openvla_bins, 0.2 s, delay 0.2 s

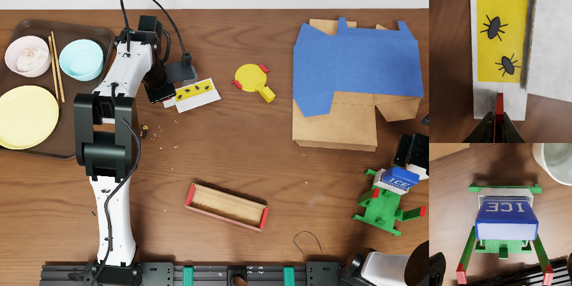R 426 56 769, 0 35 94, 93 35 -13, 88. L -132 -129 976, 13 29 95, 35 88 -32, 5. Camera 908, -1 -33 -94

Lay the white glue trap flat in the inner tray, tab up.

128 128 128 128 128 128 249 134 141 112 127 132 138 0
